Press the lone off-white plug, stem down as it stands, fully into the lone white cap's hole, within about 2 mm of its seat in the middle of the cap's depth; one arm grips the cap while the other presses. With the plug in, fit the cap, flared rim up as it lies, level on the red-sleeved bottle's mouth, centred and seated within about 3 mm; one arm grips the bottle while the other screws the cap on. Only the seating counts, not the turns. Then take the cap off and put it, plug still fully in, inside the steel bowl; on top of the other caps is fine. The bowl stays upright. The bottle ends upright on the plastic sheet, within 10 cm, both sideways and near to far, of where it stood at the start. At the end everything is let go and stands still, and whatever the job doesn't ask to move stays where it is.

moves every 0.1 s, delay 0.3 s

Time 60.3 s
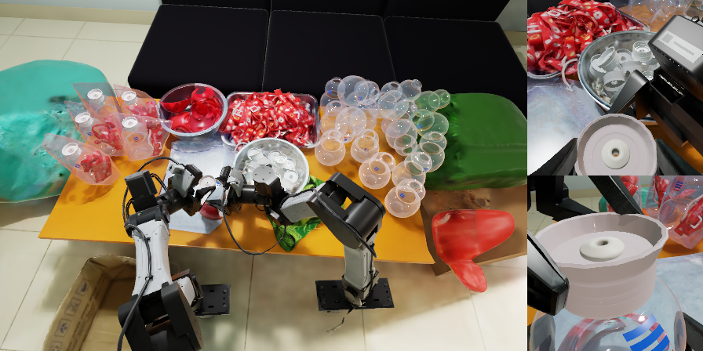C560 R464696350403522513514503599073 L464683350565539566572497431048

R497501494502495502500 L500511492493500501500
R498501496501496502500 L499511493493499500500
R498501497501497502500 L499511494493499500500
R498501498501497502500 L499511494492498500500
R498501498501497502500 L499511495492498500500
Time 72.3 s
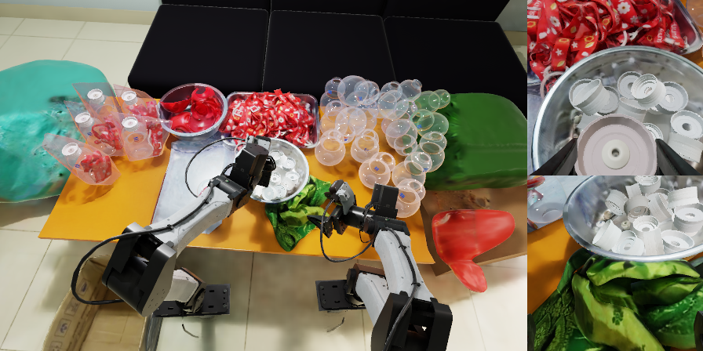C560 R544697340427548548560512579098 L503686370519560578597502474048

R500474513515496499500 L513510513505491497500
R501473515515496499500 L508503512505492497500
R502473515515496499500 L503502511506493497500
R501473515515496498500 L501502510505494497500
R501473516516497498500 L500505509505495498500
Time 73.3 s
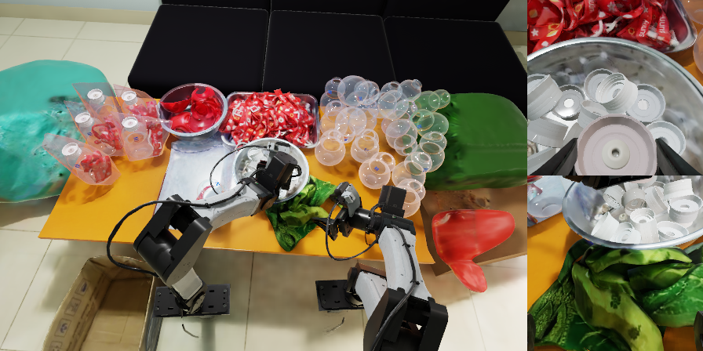C560 R546697338427549547560513579098 L514695373515560579598501481048

R502473517516498498500 L496510503502496500500
R502473517515497499500 L495507503502496500500
R502473517515497499500 L495506503502496500500
R502473517515498499500 L495506503502496501500
R502473517516498498500 L495506502502496501500
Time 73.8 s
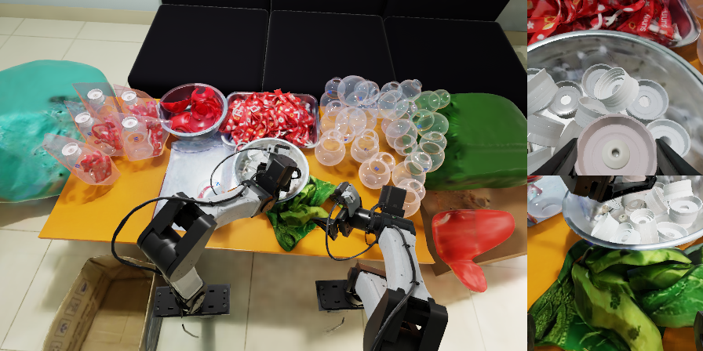C560 R546697338427549548560512579098 L514698373515559579598500481048

R502473517516498498500 L495507502502496501500
R502473517516498498500 L495507502502497501500
R502473517516498498500 L495507502502497501500
R503474517515498498500 L495507502501497501500
R503473517515498499500 L495507502501497501500
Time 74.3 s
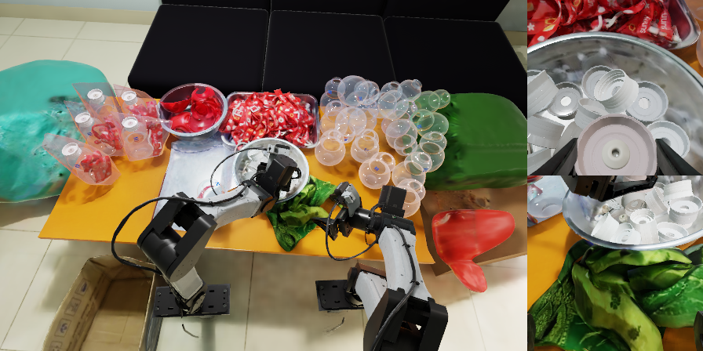C560 R546697338427549547560512579098 L514698373515559579598500482048

R503474517515498499500 L495507502501497501500
R502474517515498499500 L495507502501497501500
R502474517515498499500 L495507502501497501500
R502474517515498499500 L495507502501497501500
R502474517515498499500 L495506502501497501500
R502474517515497498500 L496504502501497500500
R502475516514498498500 L498500502
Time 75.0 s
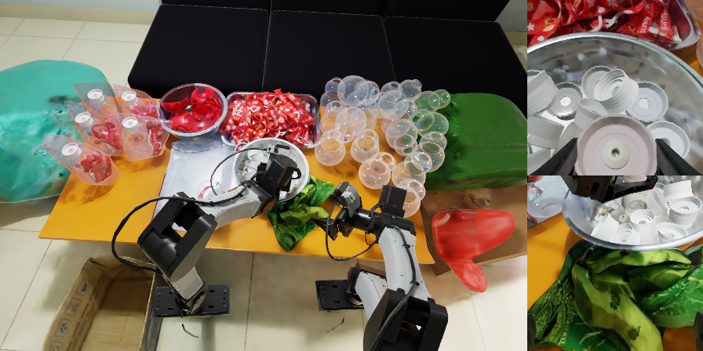C560 R546697338427549548560512579098 L514698373515559580598500482048

R502481512512498499500 L499499501
R501487509509499499500
R501488508508499499500
R501489508508499498500
R502489508508499498500
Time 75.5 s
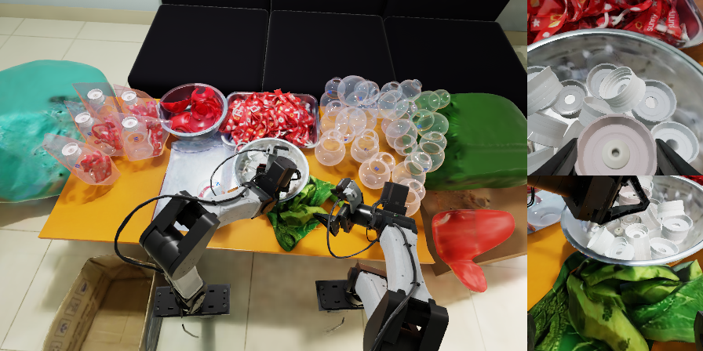C560 R547693340426546550559507581098 L513700373512558580599501484048

R502489508508499498500
R502489508508499498500
R502489508508499499500
R502489508508499499500 L500508501
R502489508508499498500 L501516501
R501490508508499498500 L501521502
R502490508508499498500 L501521502
R502490508508499498500 L502513503
R502490508508499498500 L503506503
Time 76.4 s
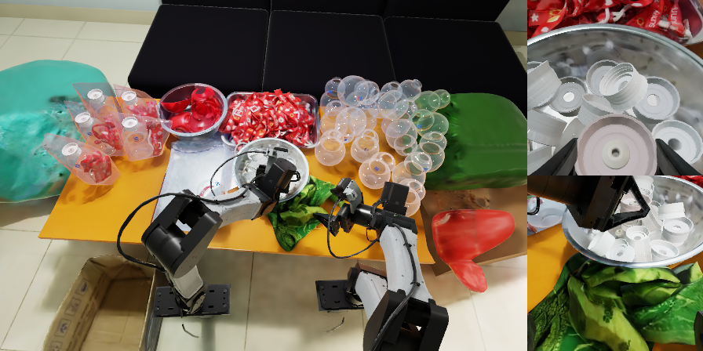C560 R546693340426545550559507581098 L513704373512559580599502485048

R502490508508499498500 L503502503
R502490508508499498500 L502501502
R502490508508499498500 L501501501501500500514
R502490508508499498500 L500501501501500500509
R502490508508499498500
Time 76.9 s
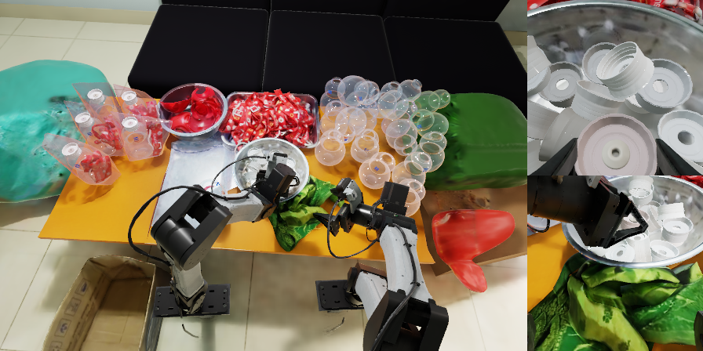C560 R546693340426545550559507581098 L513709374512558580599501485048

R501491507507499498500
R501492505505499499500
R501495503503500499500
R500497502
R500498501 L500495498
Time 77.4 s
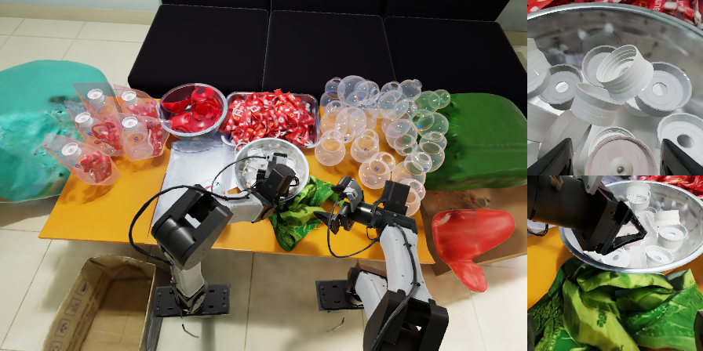C560 R547691342426544551558503581098 L513708374512557581599501485057

R500498501 L500489498
L498472492
L498455486
L498437477
L497430471
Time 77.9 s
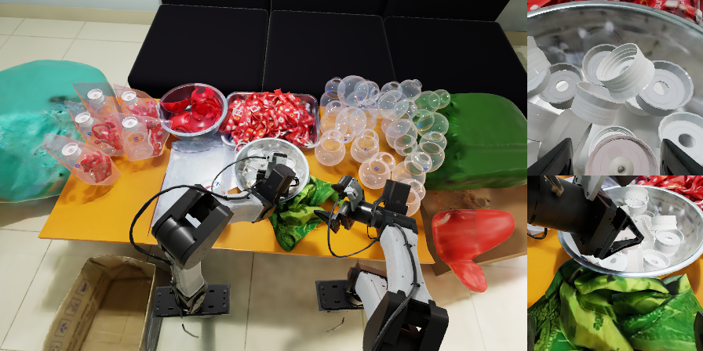C560 R547691342426543552558501581098 L513709373511558581599501485057

L493440465
L489454461497499502500
L488475472496498503500
L490488484496498503500
L491495493497498502500
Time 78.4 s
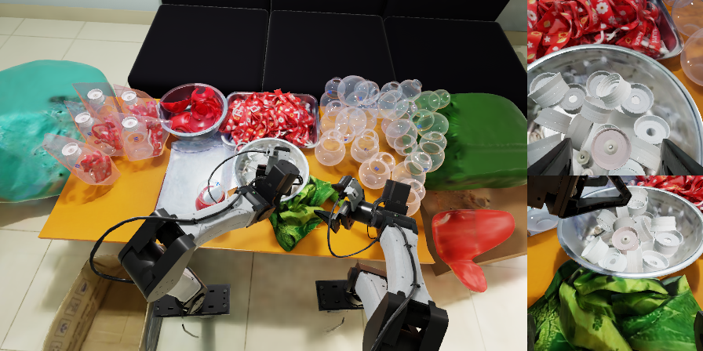C560 R547690342426543552558501581098 L514685363515555582598499483057

L495495496
L497491498
L498490499
L498489499
L498489499
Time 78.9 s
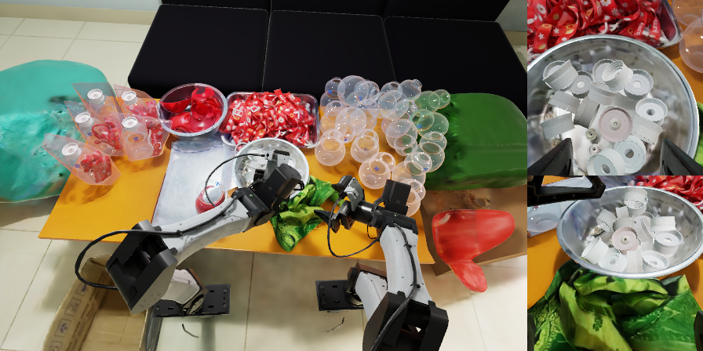C560 R547690342426543552558501581098 L512685359513558580599502483057

L498489499
L498489499
L499489499
L499489499
L498489499
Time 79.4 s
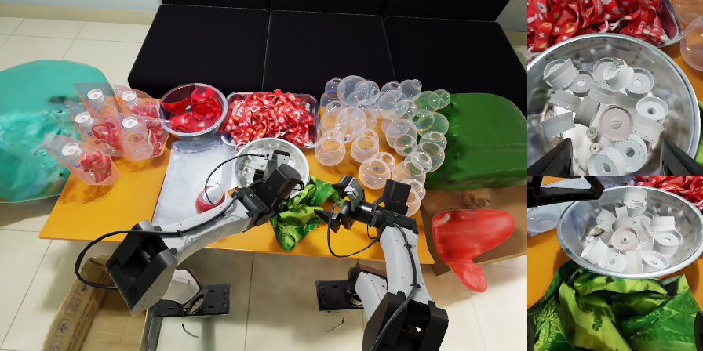C560 R547690342427543552558501581098 L512685359512558580599502483057

L498489500
L498489499
L499489499
L499489499
L499489499
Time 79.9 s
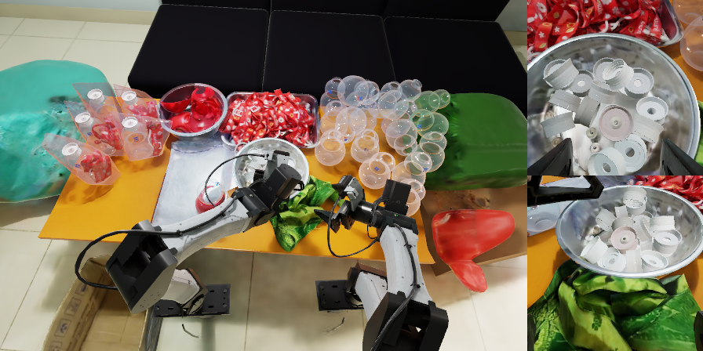C560 R547690342427543552559501581098 L512685359512558580599502483057

L499489499
L498489499
L498489500
L498489500
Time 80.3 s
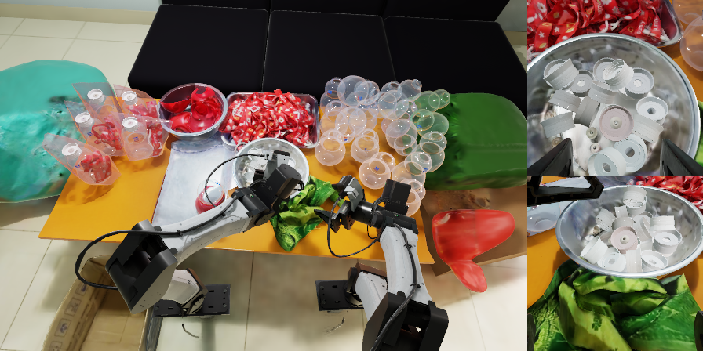C560 R547690342427543552559501581098 L512685359512558580599502483057

L499489499
L499489499
L499489499
L499489499
L499489499
L498489499
L498489500
L498489499
L499489499
L499489499
L499489499
L498489499
L498489499
done
